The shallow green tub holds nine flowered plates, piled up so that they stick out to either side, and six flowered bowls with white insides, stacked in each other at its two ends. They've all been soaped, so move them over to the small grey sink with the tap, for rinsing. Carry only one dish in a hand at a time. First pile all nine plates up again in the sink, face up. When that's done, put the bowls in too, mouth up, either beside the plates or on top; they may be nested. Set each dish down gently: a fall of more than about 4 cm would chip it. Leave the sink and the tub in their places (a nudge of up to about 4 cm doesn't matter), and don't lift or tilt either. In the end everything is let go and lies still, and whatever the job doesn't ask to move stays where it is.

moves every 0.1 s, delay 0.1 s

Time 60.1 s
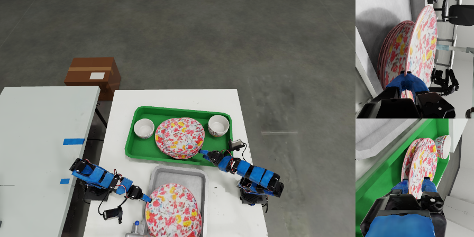C558 R524704334431556546545583467029 L473704281584542467460591514002

R499503514501504501500 L502510491501503503499
R500502512501504500500 L501509492501503503499
R500501510501503501500 L501508493500502502499
R500501510502503501500 L501508494500502502499
R500502511501503501500 L501508493501502503499
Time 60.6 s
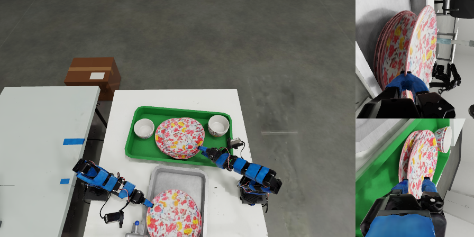C558 R523706338433555549543583466029 L474706278583542463461591516002

R500501511501503501500 L501509493501502503499
R501499508 L500507496
R501499505 L499505499
R501498504 L499504500
R501498504 L499504500
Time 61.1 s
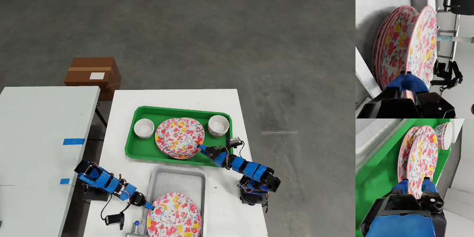C558 R523707340434555551543583465029 L475707276582543462461590517002

R501498504 L499505500
R500498503 L499504500
R500499502 L499504500
L499503500
L499503500
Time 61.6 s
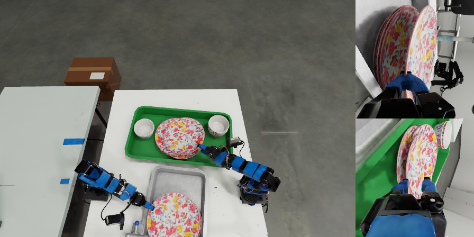C558 R523706340434555552542584465029 L475708276581544462460590517002

hold
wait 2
R501502506503501500500 L502507499500500503499
R502505511507501500500 L503512497501500504499
R502512510502501497500 L503511497
R500518505496501495500 L502508498
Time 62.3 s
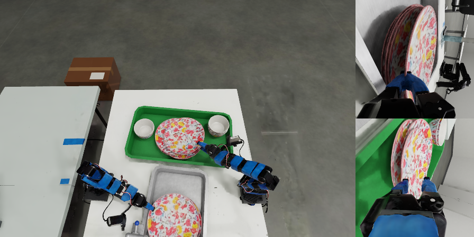C558 R523708344435552556542586470029 L475712275579548462455587518002

R499515503497501496500 L501510500
R498509503 L500512500
R496506505 L499509501500500501514
R494504507 L498506502501500502513
R493504507500500500487 L498505501506501507526
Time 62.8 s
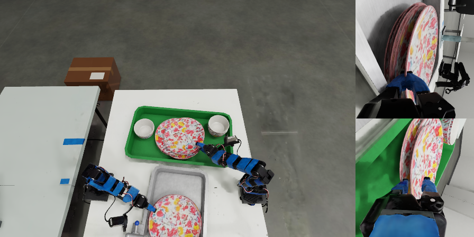C558 R522712346437555554544583467029 L476715275580545462458589517012

R493505507500500500487 L499505500511502512518
R496504504499500499475 L500501499512503512511
R499502501499500499482 L499501500512504511500
R500496500500500500492 L498502501512504511500
R500493500 L497503501512505512500
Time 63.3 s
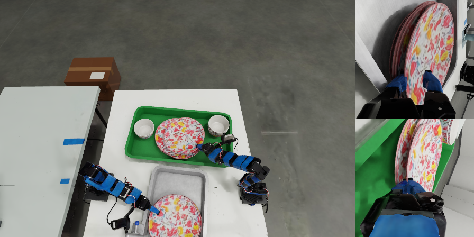C558 R520713348437555555544584467002 L476717275566569469440572534029

R501487499502501505500 L495503502512505513500
R502482499504502510500 L493503503512505514500
R501470499506503515499 L490503505508504508500
R501466500507503516499 L489501506503502503500
R499469502508502514499 L490502505
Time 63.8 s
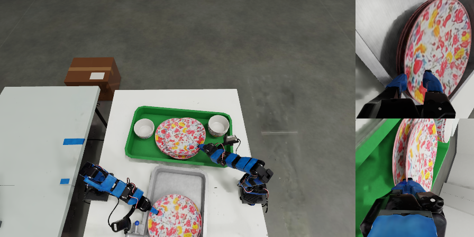C558 R521707347433547558535588469002 L474715276554580475434559546029

R498482501505501508499 L489498505501501501500
R499491500502500504499 L485497507501501501500
R499491501502500504499 L489499506
R499490501502500504499 L490501506501500501500
R499491501502500504499 L490502506500499501500
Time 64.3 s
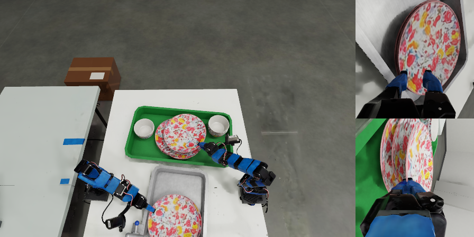C558 R521705347432543559531590471002 L471710277558577473437564544029

R499491501502500504499 L490501506499498501500
R499493500502500502499 L490502505
R499495501 L491503506500498502500
R499497501 L492503506500498502500
L492503505500499502500
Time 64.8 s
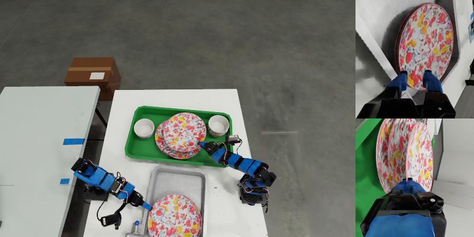C558 R521703347431540560529591472002 L469706278562572471440569540029

R500498500 L493505505
L494508504501499504500
L495509503502499504500
L495510503502500504500
L495510503502500504500
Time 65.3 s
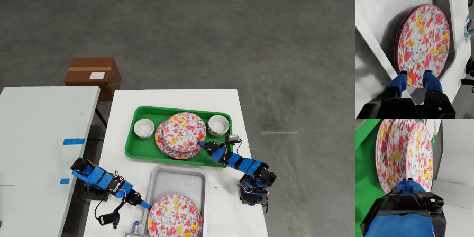C558 R521703347431540560529592472002 L468705278564571470440570539029

L496509503502500504500
L498505502
L498504502
L499504502
hold
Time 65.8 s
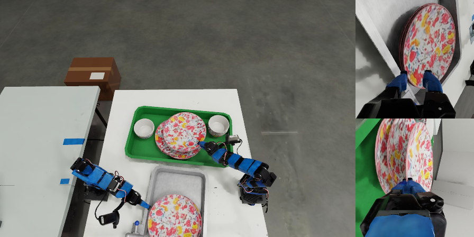C558 R521703347431540560528592472002 L467707279561573471438567540029

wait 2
R501495491500498500499 L495498510500497501500
R502491482500495500499 L490496519501493502500
R502490471500492501499 L489496528500488502500
R501491463499489501499 L489497532500486501500
R501493469499490501499 L492498527500487500500
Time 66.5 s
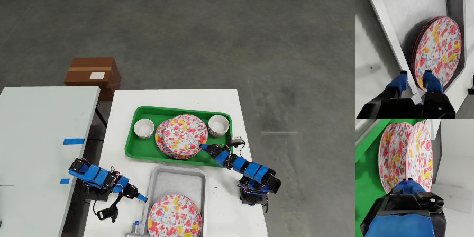C558 R522699338426540554530591473002 L462707289561577481430564532029

R500495469500489502499 L495500524499487499500
R500500464499486501499 L496502526499485499500
R499502468499487500499 L498502521500488499500
R498502469500486501499 L500502522499486499500
R498504464499483501499 L500503527499483499500
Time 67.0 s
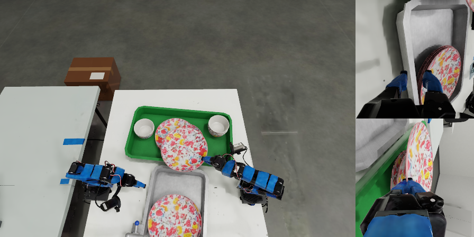C558 R523697324417539539533592479002 L460708301565576494426565516029

R498505473499487499499 L500502519499488499500
R497504474499487500499 L502501520500487497500
R497507467498484500499 L504501527500483496500
R496508461498480499499 L506500533500480495500
R496507462499480499499 L506500533500481496500
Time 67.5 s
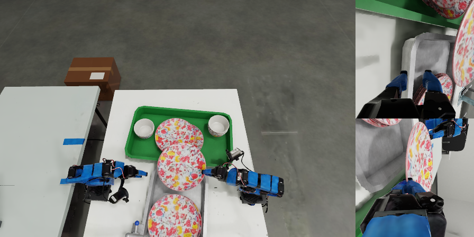C558 R521699308409539515537592486002 L462708313569571512429570496029

R495507463498481499499 L506502535500481497500
R495507463498481499499 L507501537500481496500
R497505476499488499499 L504501523500488497500
R497508478500489497499 L505501523501490497500
R495509472499486497499 L509499532502487494500
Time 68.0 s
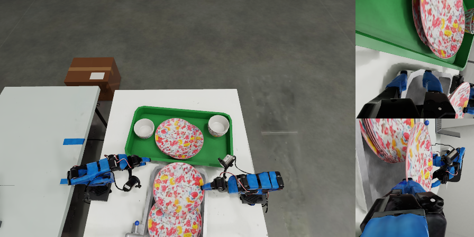C558 R519700294408538492538592494002 L464709328568567530436574479029

R496508473499487497499 L506500528501488496500
R496509476500489497499 L506503526501490497500
R493508476499489499499 L508504528502490495500
R494509475500489498499 L506506526501491496500
R496510480500492497499 L505505521501493497500
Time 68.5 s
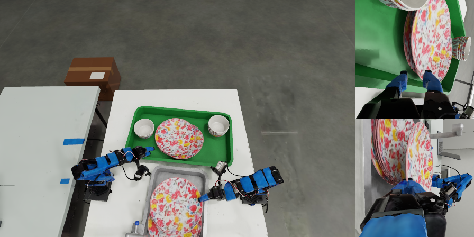C558 R516704282412539474541591500002 L467711341566561544446579471029

R497509485500494498499 L504504516501495498500
R497508488500495499499 L503504513501496498500
R498509490500496499499 L503503511501497497500
R498507491500496499499 L503503510501497498500
R499506492500497499499 L502502509501497498500
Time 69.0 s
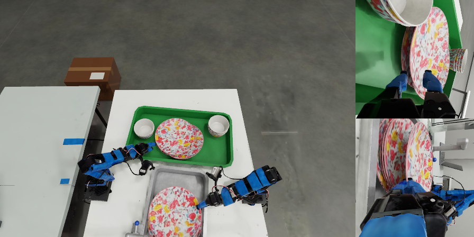C558 R514707277414540468542591502002 L469714347565559549450581469029

R499506492500497499499 L502502509501497498500
R499506492500497499499 L503501509501497498500
R499506492500497499499 L503501508501498498500
R499504495 L502500506
R500503497 L501499503
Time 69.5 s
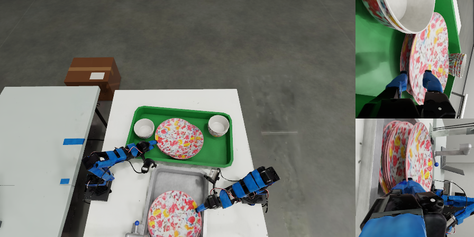C558 R514709275415541465542591503002 L469715350564557551452582469029

R501501497 L501498503
R501500497 L501498503
R501501497 L501498502
L501498502
L501498502
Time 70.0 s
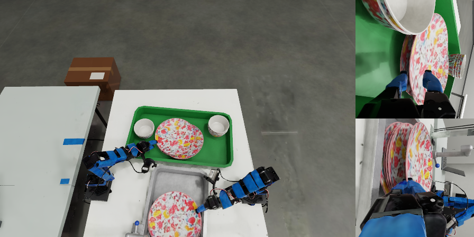C558 R514709274416541465542590504002 L469715350564557551452582469029

hold
hold
hold
hold
R498504498501500498499 L502506501499500502500
R496509497502499496499 L505512503497500504500
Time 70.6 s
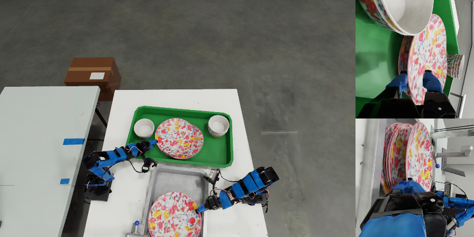C558 R513710274416542465543590504002 L470715350564557551452582469029

R497511498 L505511503498500503500
R500512499 L505507503
R500512500 L506505503502500498500
R501515500 L509503504504501495500
R502512501501500498514 L510504504502501497487
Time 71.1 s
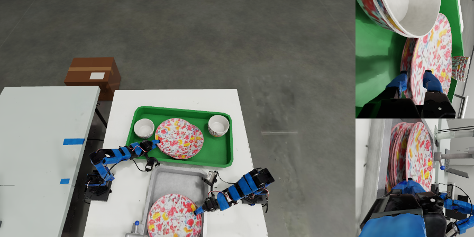C558 R512714273417542464543590504002 L473719353565556552453583469029

R503507501501500498513 L510504504500501499487
R502505501503500492526 L506501502500501500475
R502506501506500485518 L502500499500501500481
R501502500507500484511 L501496498500501500492
R501501500506500485500 L500494498500501500500
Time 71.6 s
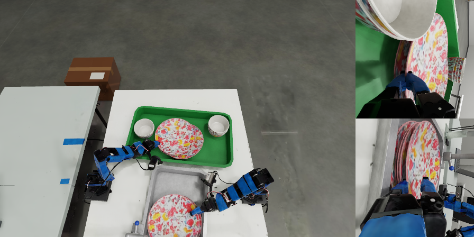C558 R512716273424557467557582510029 L475719355566554553455584470003

R502502501506500485500 L500488497503501497500
R504503502507500484500 L500481497506501492500
R507504503507500483500 L499476497508501490498
R508505503507500483500 L500472498510501488498
R511503503504500490500 L502468499508501490498
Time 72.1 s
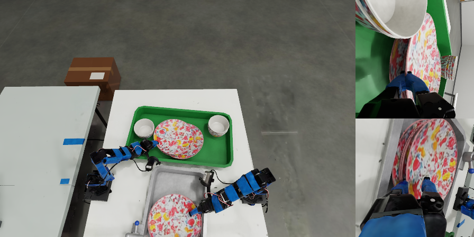C558 R514716273441577474575563517029 L473714353569546555461588475002

R515504505502500495500 L503465500506501493498
R517499506501499498500 L504474500505501495498
R516495505501499499500 L504484500504501496498
R511497504 L503488500503501496498
R511501504501499498500 L504487500504501496498
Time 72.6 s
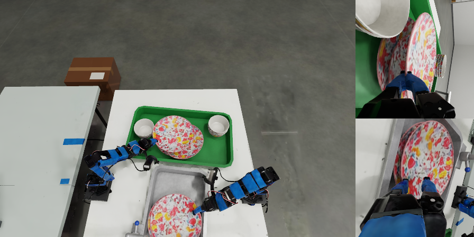C558 R517711274438574472573567516029 L473709353570544556463590477002

R512501504502498499500 L504487500504501496498
R511501504502498499500 L504487500504501496498
R510502503502498499500 L503491500503501497498
R510503503502498499500 L503494500
R510503503503498498500 L502495501
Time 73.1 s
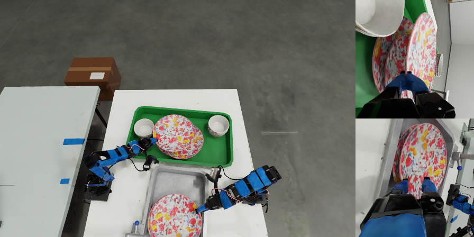C558 R519707275434569470568571516029 L474706353571541557465591478002

R510503504503498498500 L501496501
R508505503502499498500
R507507503502499497500
R506509503503499495500
R505509502503499495500
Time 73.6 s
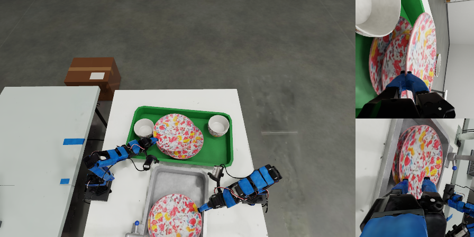C558 R521705275433567469566574517029 L474706353572540557466592479002

R505510502503500495500
R505510502502500495500
R504508502502500496500
R502504501
R501502500
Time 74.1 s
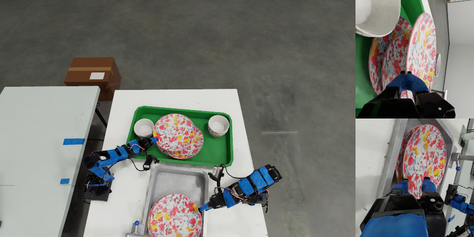C558 R522707276435570470568571518029 L474706353572539557466592479002

R501502500
hold
R505496509501503499500 L498496489500503500498
R509491518502507498500 L496493478500506500498
R509486525501511500500 L494495468499509501498
R509487530500515500500 L492500463498511503498
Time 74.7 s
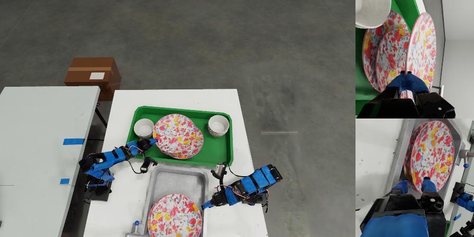C558 R526707281439576477574565517029 L474701347577537553467593483002

R508488528500514501500 L493500466498510502498
R505490526501514502500 L495501466499512502498
R504492527501515502500 L494505463499513503498
R503494524501514502500 L495507465499513503498
R501494525500515503500 L496507467499514502498
